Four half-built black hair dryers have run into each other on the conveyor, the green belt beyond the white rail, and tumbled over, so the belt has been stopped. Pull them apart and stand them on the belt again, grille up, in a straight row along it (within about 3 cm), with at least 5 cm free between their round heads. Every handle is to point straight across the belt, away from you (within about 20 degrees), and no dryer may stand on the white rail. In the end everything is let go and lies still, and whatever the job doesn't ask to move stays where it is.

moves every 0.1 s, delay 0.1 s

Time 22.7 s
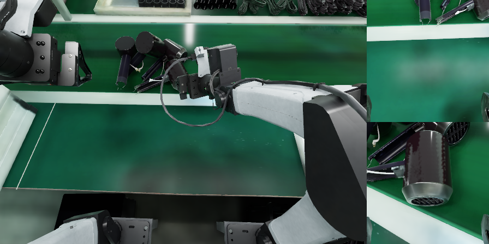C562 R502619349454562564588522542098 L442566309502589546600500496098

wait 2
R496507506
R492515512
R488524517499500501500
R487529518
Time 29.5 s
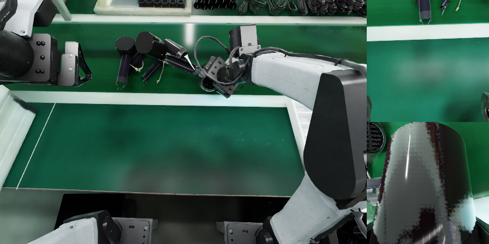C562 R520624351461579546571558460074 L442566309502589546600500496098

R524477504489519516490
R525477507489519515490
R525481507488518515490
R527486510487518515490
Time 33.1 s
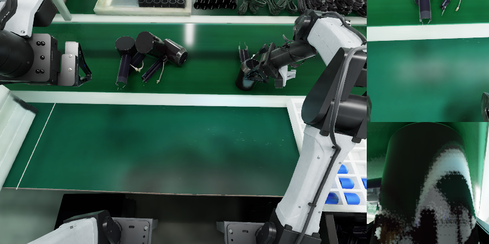C562 R554625365441577526460501408074 L442566309502589546600500496098

R500498500
hold
R500498501
R500498501
R500498501
R500498501
R500498501
R500498501501500499525
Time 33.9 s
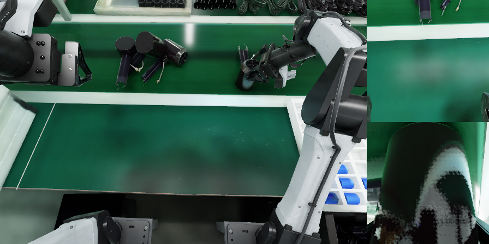C562 R554625364441577526460501408074 L442566309502589546600500496098

R500498501501500499525
R500498500500500499521
hold
R509488500502501498500
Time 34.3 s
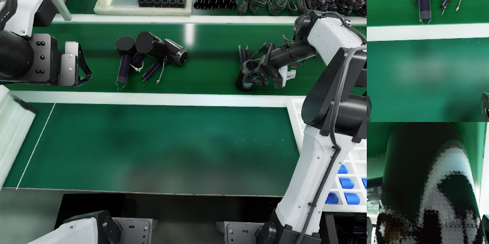C562 R553625364441576526460500408098 L442566309502589546600500496098

R517477500503502498500
R521467499505500497500
R524461499508499495500
R518468500511493490500
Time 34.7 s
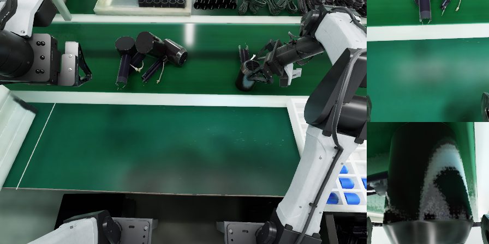C562 R558619363441576526459500409098 L442566309502589546600500496098

R512475499514488486500
R509480500516484482500 L502502505500503503491
R508484499515482480500 L505505509500505506491
R505489495514481479500 L508509517499509511500
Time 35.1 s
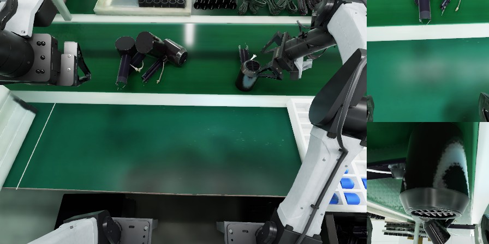C562 R561614363446579529470515406098 L443566310502589546600501495090

R504492493513480479500 L509513521498512515500
R500494487512479479500 L508517524497514518500
R498495484512479479500 L508518526497515521500
R500493481512479479500 L508519526498516522500
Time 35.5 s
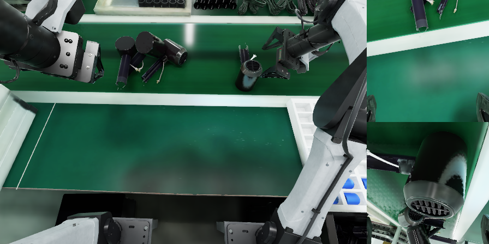C562 R561612360455584531494531405098 L448570319494588546596517479090

R503489479512479479500 L508519526498516523500
R505485477513480478500 L507518525497516523500
R506483475513480478500 L507518526497517524500
R506482472513480478500 L507518527497517524500
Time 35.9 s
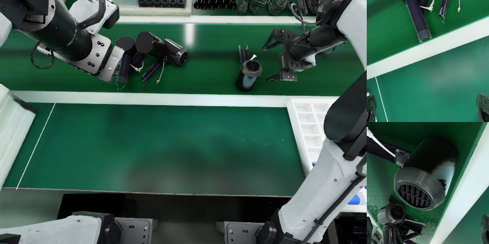C562 R562607354463586534514542410098 L452575327486587547587534464090

R507482471513480479500 L507517527497517524500
R507483470512480479500 L507517526497517524500
R508483470512480479500 L508517526498517524500
R509484471512480478500 L509516526498518524500
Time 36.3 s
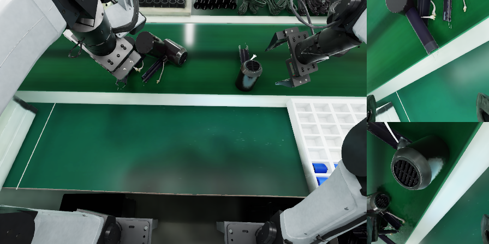C562 R563600345470586541538550422098 L456579336476583550571550450090

R511484470512481478500 L509517525497518525500
R512485470512481478500 L508518525496517525500
R514485470512482478500 L509519525496517525500
R513485470512482478500 L509518526496517525500
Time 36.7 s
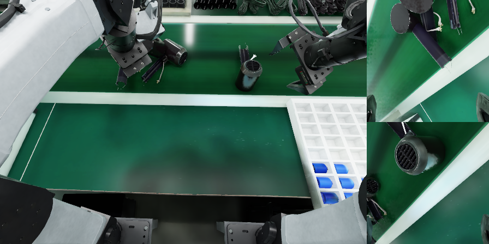C562 R564593336477584549560552439098 L460584345469577555549563440090

R513486470511482479500 L509518525496518525500
R512486471511482479500 L510518525496518526500
R512487473511482479500 L510518524496518526500
R510489475511482479500 L510519524495518526500
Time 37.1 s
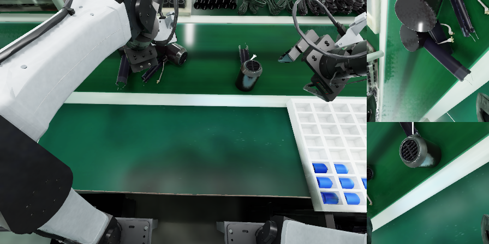C562 R566586327483580557577547457098 L465588355464570562524571434090

R509490477511481479500 L510521524494517526500
R508492480511481479500 L511521524494517526500
R506492482511481480500 L512520524495518526500
R503495486510481482500 L512517522495517525500
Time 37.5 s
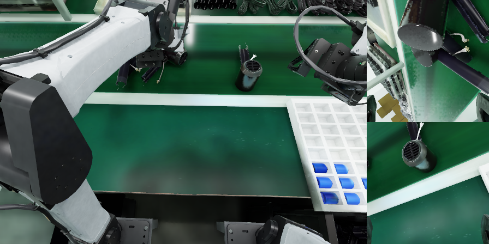C562 R569580321488575565591535477098 L469593365461562568496573432090

R502497490509483484500 L509517518494515523500
R501500494507485486500 L508517514494513521500
R501501496507485486500 L505513509495509515500
R500500497509483484500 L503509503496505510500
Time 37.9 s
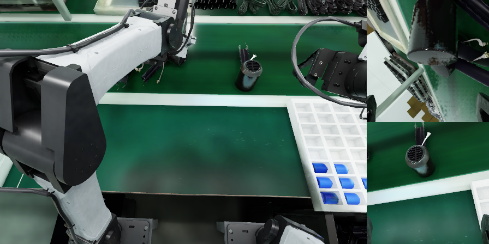C562 R569577319488570571597523494098 L471596370460557572475568432090

R500498497510483484500 L501507500497502506500
R499497497509483484500 L502507500499501504500
R499499498506487489500 L502507500499501504500
R499500499504491492500 L502507500499501503500
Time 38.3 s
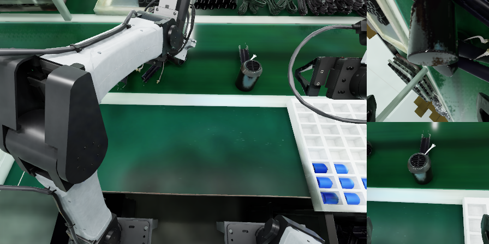C562 R569574318487564576599508511098 L471596371459556572471567432090

R500500499503493494500 L501508499498500503500
R500498499503494494500 L501507499
R501496499503495495500 L500503499
R501497499502496496500
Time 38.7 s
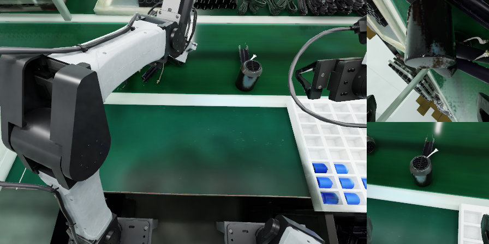C562 R569573318485562577598503517098 L472598370458556571469565431090

R501497499502498497500
R501498500501499498500
R501498499
R502498500
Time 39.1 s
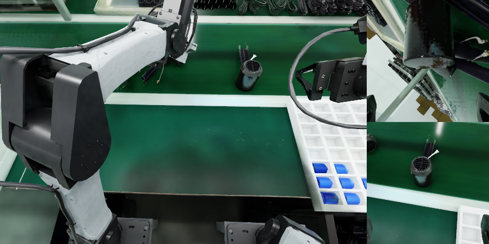C562 R569573318484562577598502519098 L472598370458556571469565431090

R502498500
R502498500
R501498500
hold
hold
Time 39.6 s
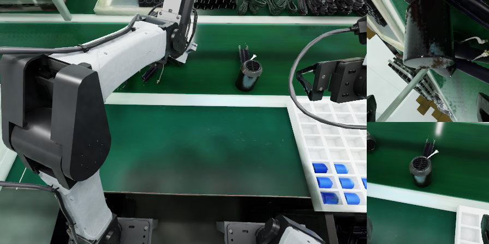C562 R569573318485562577598501519098 L472598370458556571469565431090

hold
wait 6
L494507509
L489515517501501499500
L484525524500502500500
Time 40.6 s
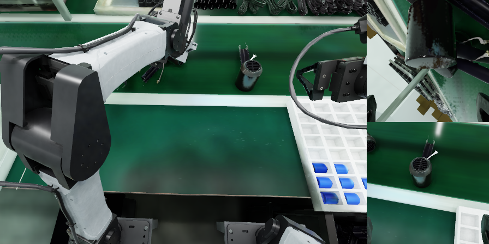C562 R569573318485562577598501519098 L472597373459554574470568433090

L478536525498502501500
L476538525496502502500
L480534524496503501500
L485526522496503500500
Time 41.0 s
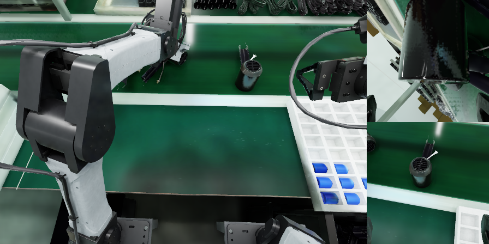C562 R569573318485562577598501519098 L465607380458553573469568433090

L489518521498503500500
L494506518
L497499514
L498495511
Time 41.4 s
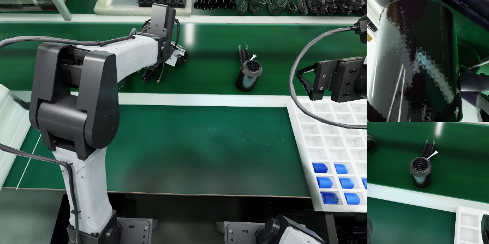C562 R569573318485562577598501519098 L463613383458555572467565431090

L498493511502501498500
L498494511502501498500
L498494511502500498500
L498497507
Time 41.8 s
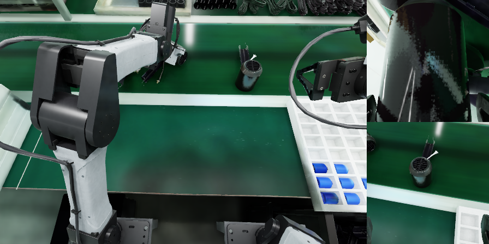C562 R569573318485562577598501519098 L463611385459555573467566433090

L499499503
L500501501500500499487
L500501500500500499487
L500500500500500499488
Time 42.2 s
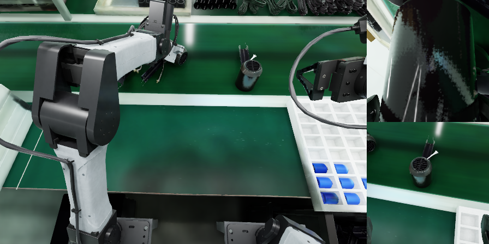C562 R569573318485562577598501519098 L462612385459555573468566432077

L501498500500500500494
L501498500500500500491
L501498500501500500491
L501498500501500500460
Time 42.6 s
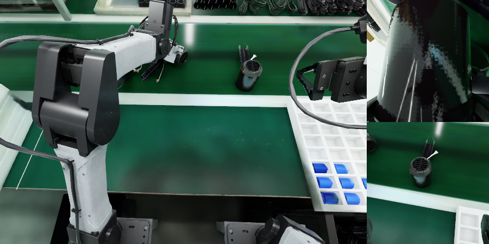C562 R569573318485562577598501519098 L462612385459555573468566432075

L501498500501500500460
L513492501501501499460
L525485501502502499490
L530480501502501499490
